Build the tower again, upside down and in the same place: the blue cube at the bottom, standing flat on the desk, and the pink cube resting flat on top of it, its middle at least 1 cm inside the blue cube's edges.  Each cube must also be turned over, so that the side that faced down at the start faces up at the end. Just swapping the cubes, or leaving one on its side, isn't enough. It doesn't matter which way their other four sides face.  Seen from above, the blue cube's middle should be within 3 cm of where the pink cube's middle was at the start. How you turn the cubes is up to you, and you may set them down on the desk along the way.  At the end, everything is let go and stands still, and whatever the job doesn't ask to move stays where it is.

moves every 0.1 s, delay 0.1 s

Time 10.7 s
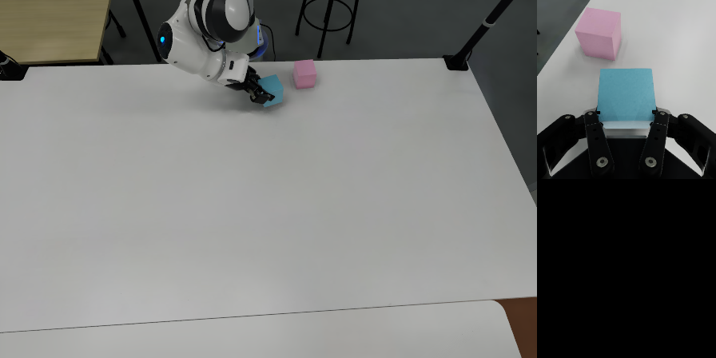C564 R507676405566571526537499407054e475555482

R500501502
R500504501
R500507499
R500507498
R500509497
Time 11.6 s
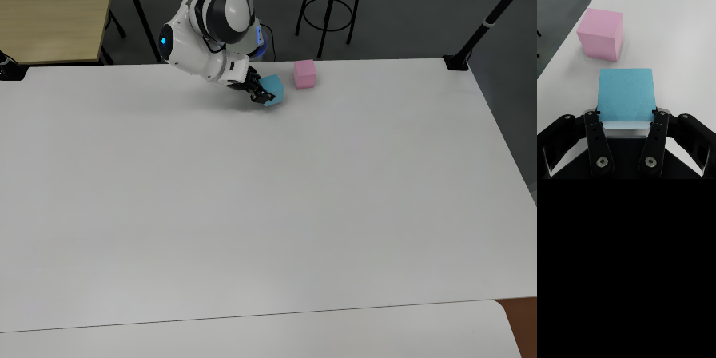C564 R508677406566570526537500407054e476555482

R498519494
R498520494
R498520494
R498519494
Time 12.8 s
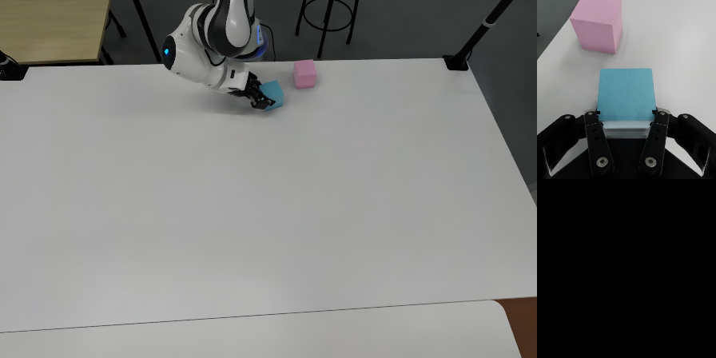C564 R508683406567569526536500407054e478556477

hold
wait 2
R499501500500500500535
R499501500500500500535
R499500500500500500535
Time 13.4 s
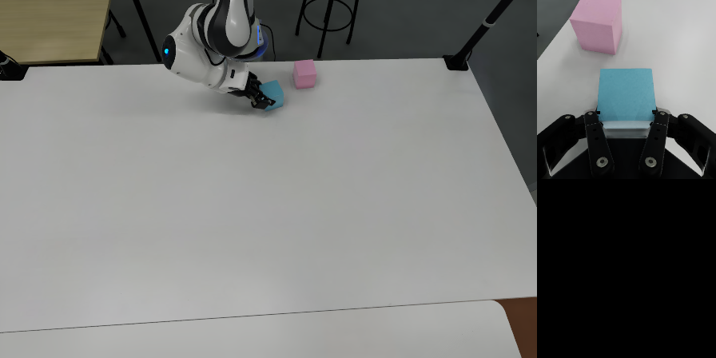C564 R508683406567569526536500407057e478556477

R499500500500500500528
R495496498500500500516
R490491496
R476472493
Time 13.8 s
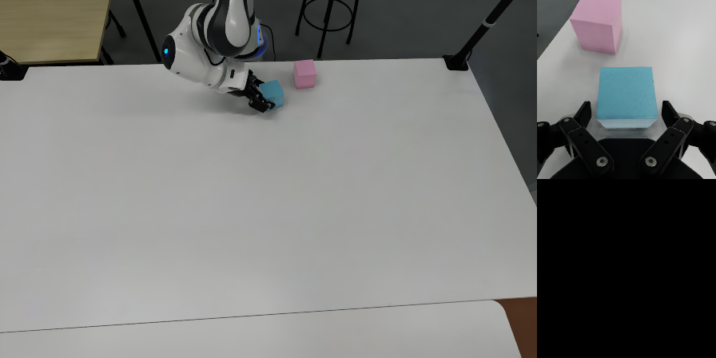C564 R508683406567569526536500407089e478556478

R463454489500500501500
R486455509500505501500
R515463530500510502500
R545479551500514502500
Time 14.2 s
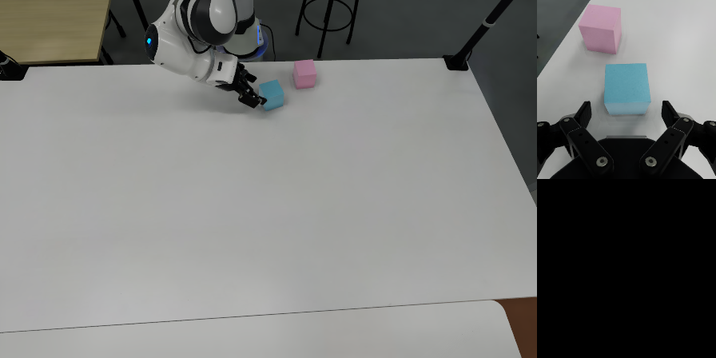C564 R502674405568569524533500406089e474555483

R561492562499515503500
R559498560498513503500
R552498552498511501500
R535497535497508500500
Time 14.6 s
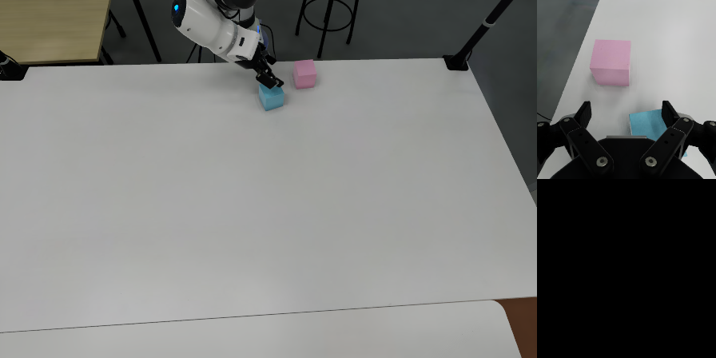C564 R517671420568571517522502402089e466552504

R521498521498506499500
R511498509498504499500
R506499501499503499500
R504500498
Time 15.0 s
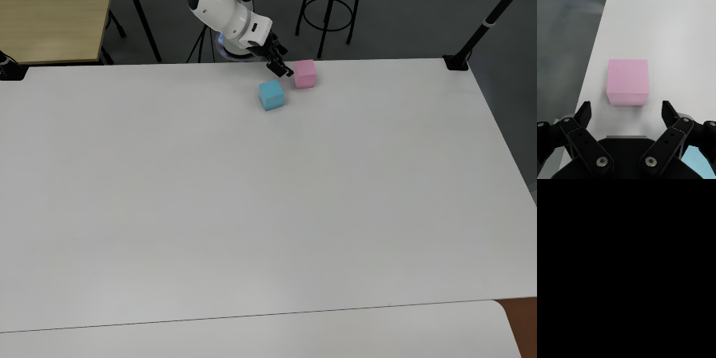C564 R524670428569571513518501402089e461554515

R504501497
R504501496
R504501496
R503501497
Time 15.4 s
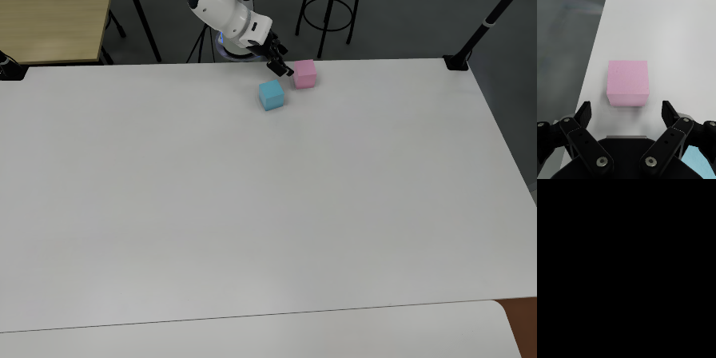C564 R524670427569571512517501401089e461554515

R502501499
hold
hold
hold
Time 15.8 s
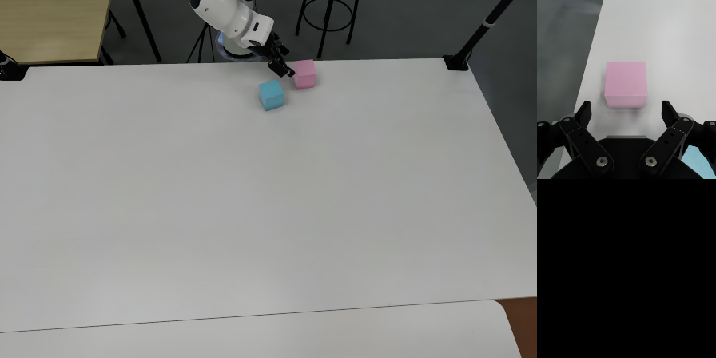C564 R525670427569571512516500401089e461554515

hold
hold
hold
hold
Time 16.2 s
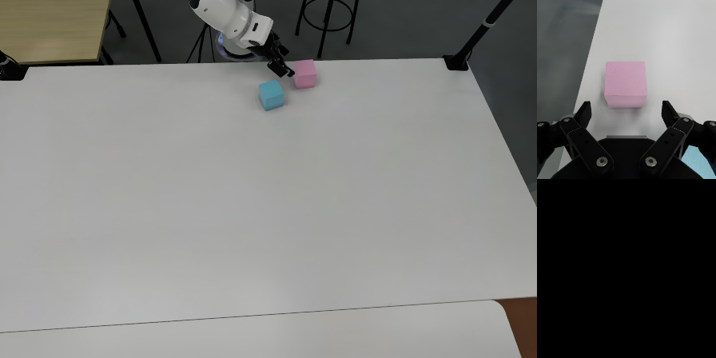C564 R525670427570571511516500401089e461554515

R505505501
R511511502
R521522503
R529533504499498501500
R528537504499497501500
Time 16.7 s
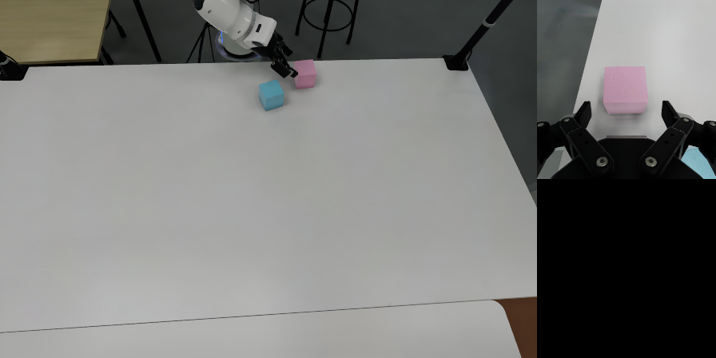C564 R530673428571569510514500401089e462554512

R525537504500497502500
R516529501500497503500
R510520498499497502500
R505511495499498502500
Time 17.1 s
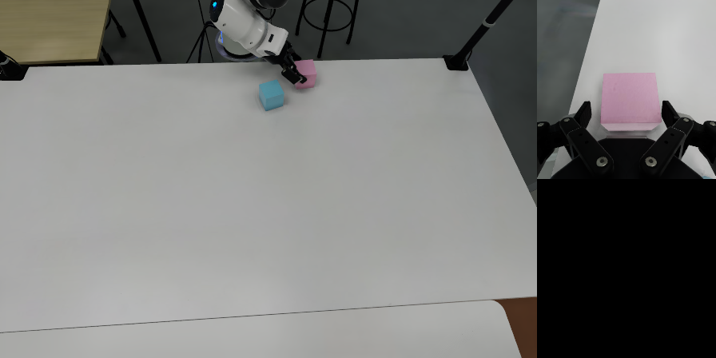C564 R536681430571570512515501401089e465552505

R503506494
R502503494
R502503494
R502503495
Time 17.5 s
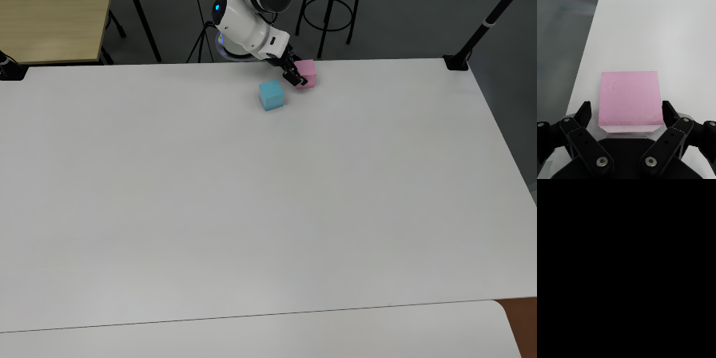C564 R536682430570570512515501401089e467552502

R502503495
R501503496
R500503497
R499502497
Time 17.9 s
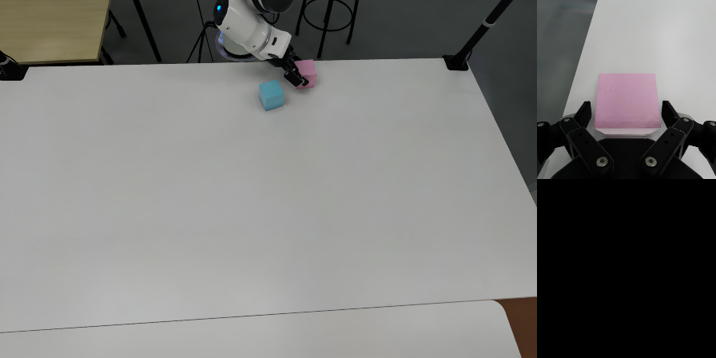C564 R537682429570571512517500401089e468552502

R498501498
R498500499
hold
R500498501
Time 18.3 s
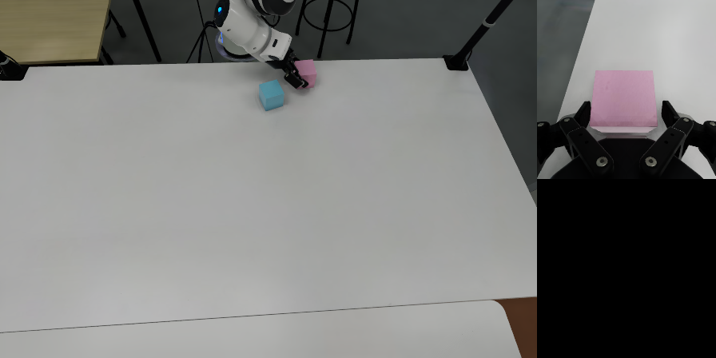C564 R537683428569571512517500401089e469552500

R500498502
R501498502
R501498502
R501498502
R501498502
R501498502
R501498502
R501498502
R500498502
R500498502
R500498501
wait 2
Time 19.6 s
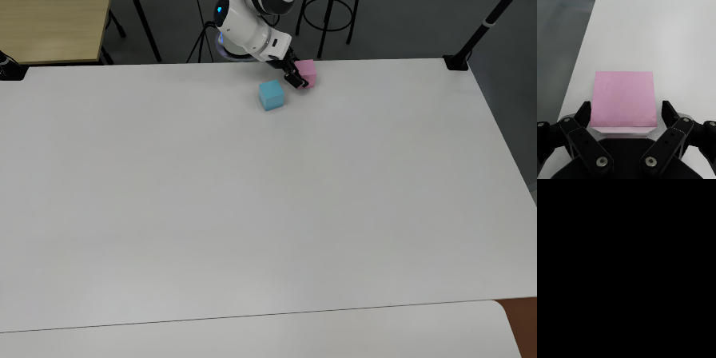C564 R537683429569571512517500401089e469552501

hold
hold
hold
R500500500500500500460
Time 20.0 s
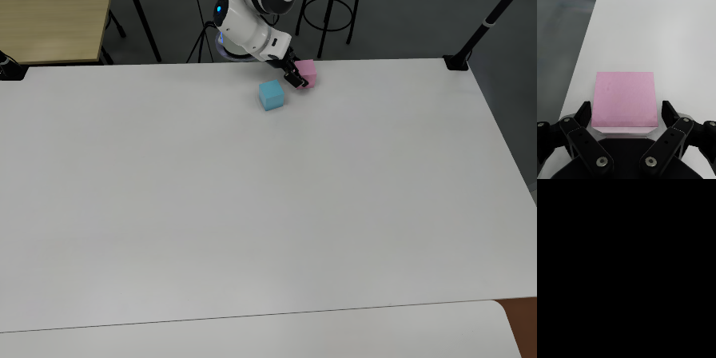C564 R537683429570571512517500401089e468552501

R500500500500500500460
R500500500500500500460
R500500500500500500460
R500500500500500500460
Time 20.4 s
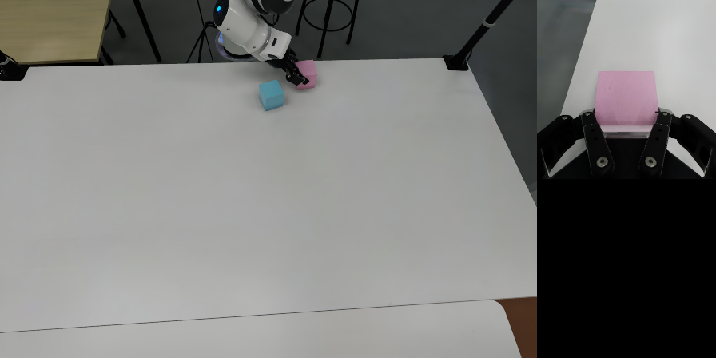C564 R537683429570571512517500401058e468552501

R500500500500500500460
R500495499500500501460
R500491498500499502490
R500482490497498512490
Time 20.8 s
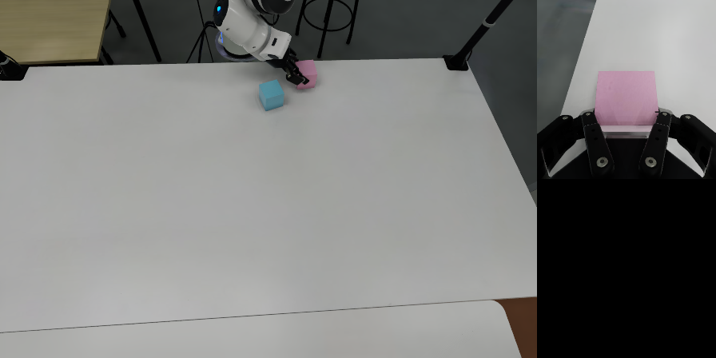C564 R537682429570571512517500401058e468552502

R500476483495497521490
R501475472491497531490
R503477465488497536490
R503484461487497539490
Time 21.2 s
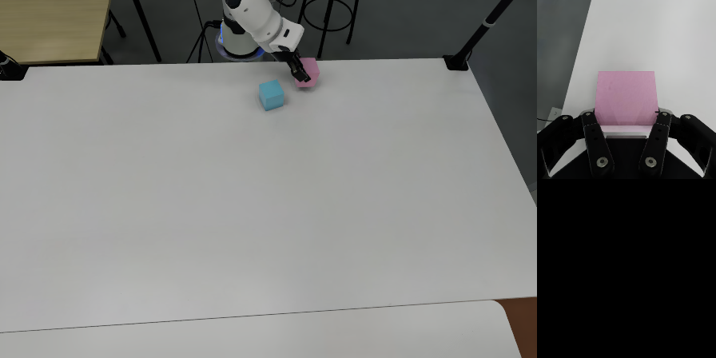C564 R537676425550586511521500402058e469552507

R503490458487497540490
R503496456487497540490
R504501453488496541490
R506505453489496541490
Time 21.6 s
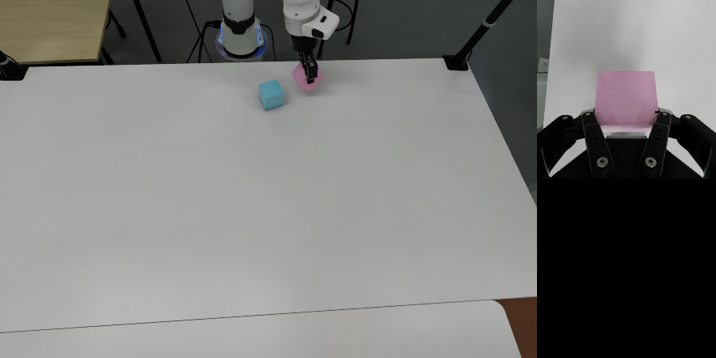C564 R536672417516599500525495403058e475552509

R508506452490496541490
R510508451490496541490
R513510450490496540490
R515513450489496539490
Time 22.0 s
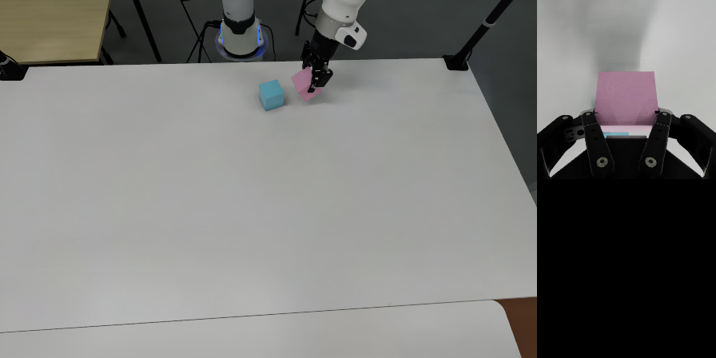C564 R534672407474596488532497405058e485552497

R517516451489496538490
R519522458491497532490
R521527464492498526490
R520527474495499516490
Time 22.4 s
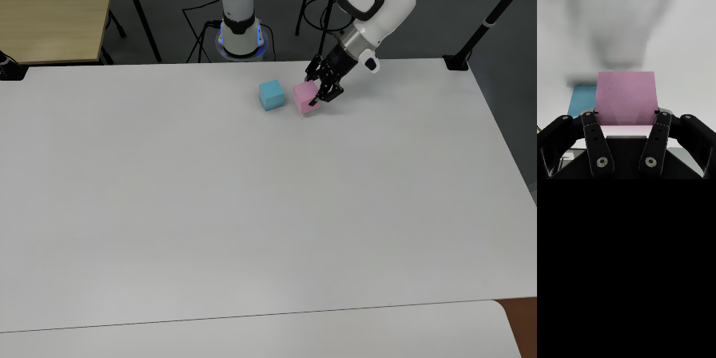C564 R534674397442578478536500407058e496558480

R517524481497499509490
R514517486498499504490
R512511489498499502490
R511507491497498501490
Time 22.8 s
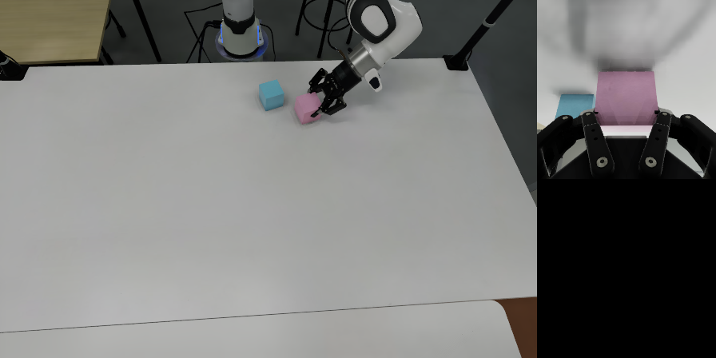C564 R536681393434571477536502407058e503564470

R511506493497498501490
R510506493498498501490
R511506494498498501490
R511506494
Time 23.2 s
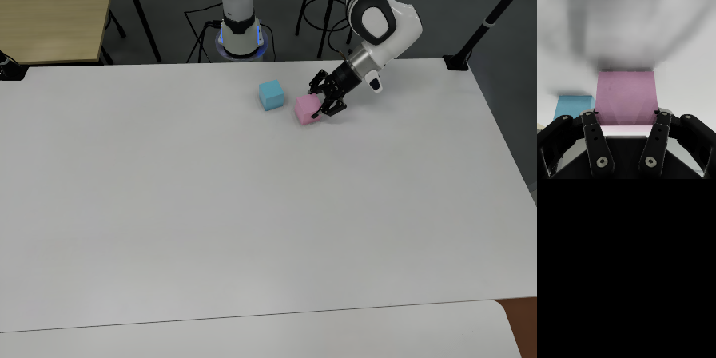C564 R536682393434571476536502407058e504564469

R511505494498498501490
R511505494498498501490
R510505495
R507504496
R503502497
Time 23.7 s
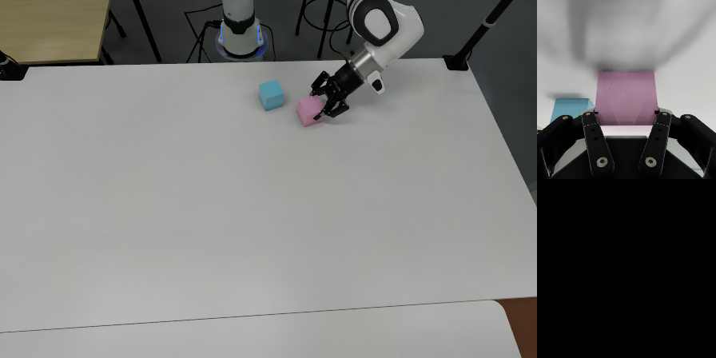C564 R538682392434571474537501407058e505565469

R501501498
hold
hold
hold
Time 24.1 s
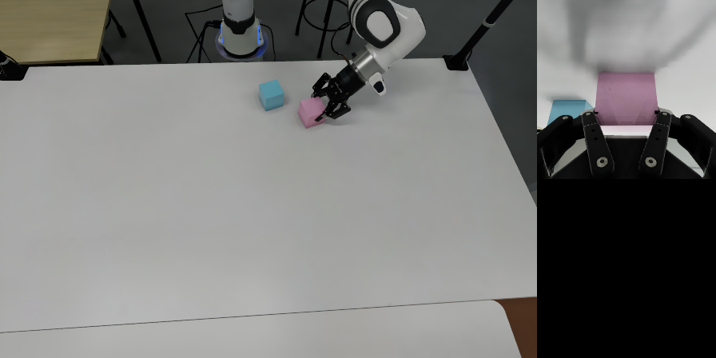C564 R539683391434570474537501407058e506566468

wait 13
R499500501500500500531
R499499501500500500531
R499499501500500500531
R499499501500500500525
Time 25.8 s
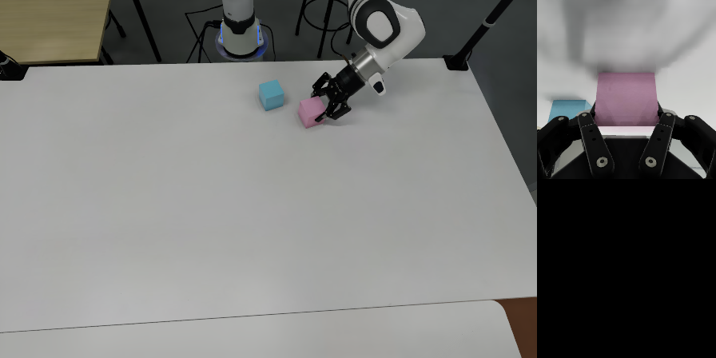C564 R539683391434570474537501407070e506566468

R505495502500500500513
R510492503
R524475510
R538458516
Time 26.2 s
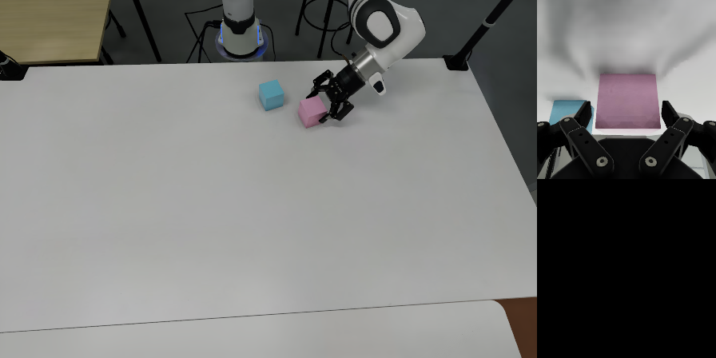C564 R540683391433570474538501407089e506566468

R514457528
R486462539
R451477542502502498500
R429488543502503498500
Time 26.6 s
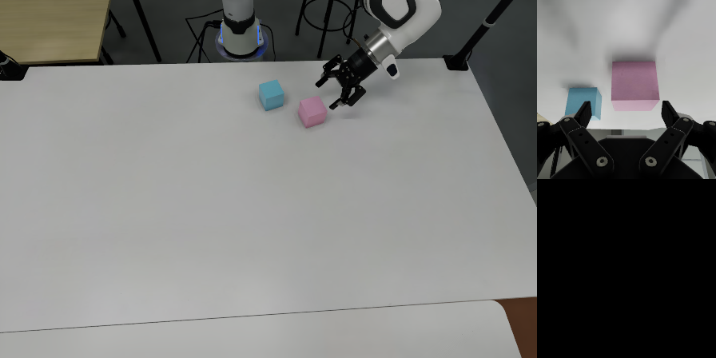C564 R543673398433569473537500407089e505563474

R429496538502502498500
R437500533502501497500
R457501524502500496500
R474501517501500496500
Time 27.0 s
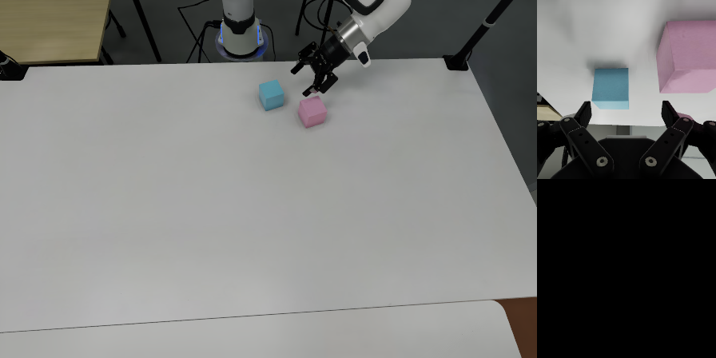C564 R524671407431568475535501406089e495556485

R488500511501499496500
R496500506502500496500
R500501504502500496500
R502501502502500497500
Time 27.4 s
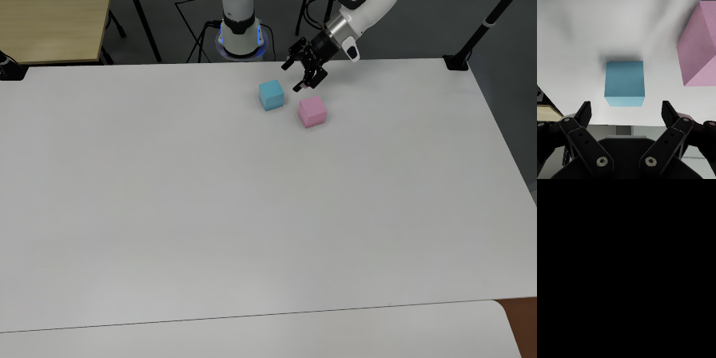C564 R519671410431568474535500406089e491554491

R502502501502500497500
R502502501502500497500
R501501501502500497500
hold
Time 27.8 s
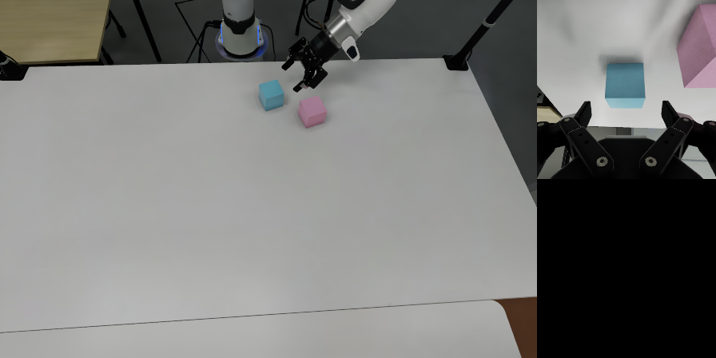C564 R519671410433570475535501406089e491554491

hold
hold
hold
hold
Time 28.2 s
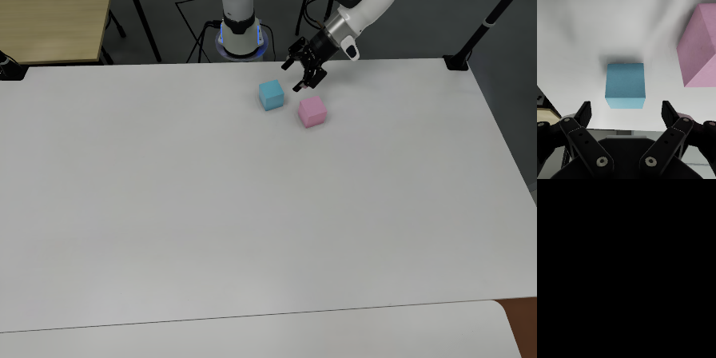C564 R519671410434571476535501406089e490553492

hold
hold
hold
hold
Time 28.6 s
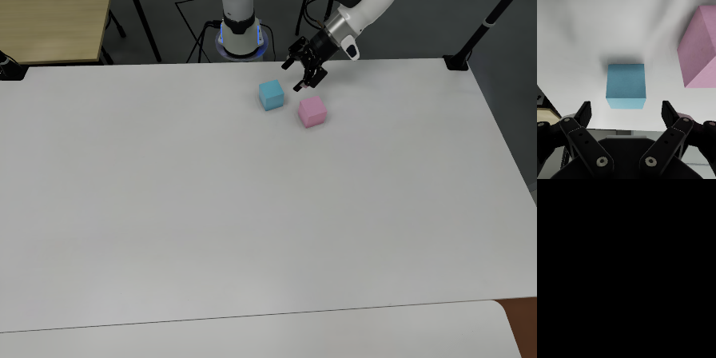C564 R519671410434571476535501406089e490553492

R495506498
R490511497
R480522494500498500500
R472530489
R470531486498497501500
R471530485498498502500
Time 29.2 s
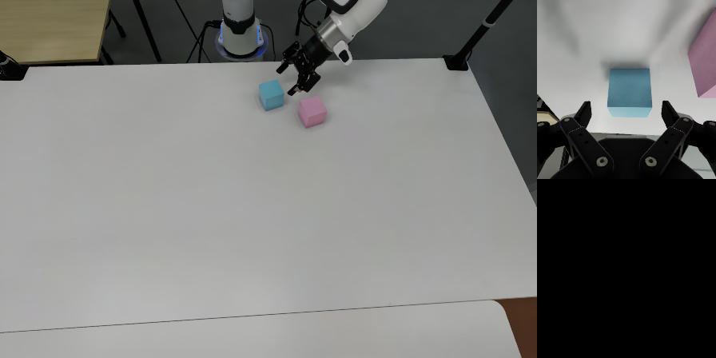C564 R514676410435572476536502407089e490553491

R481522487498499502500
R489516489
R496510491497499501500
R499506491497499501500
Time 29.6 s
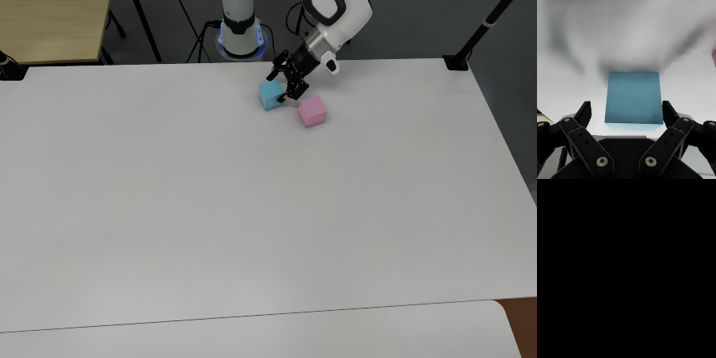C564 R508682409434572477536503407089e490554489

R499504492497499501500
R499504492497499501500
R499504492497499501500
R499503492497499501500
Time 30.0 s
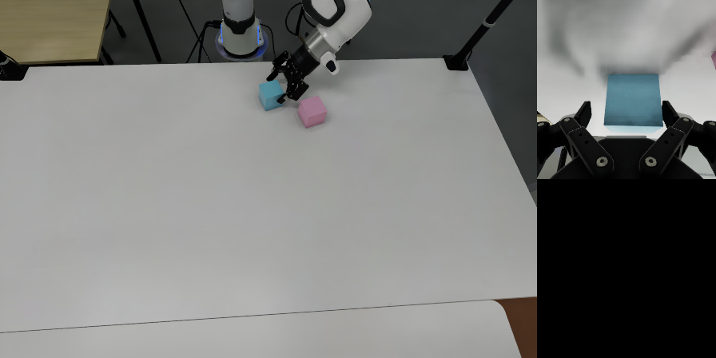C564 R508682408435572476536502407089e490554489

R499504494
R500503496
R501502498
R502500499
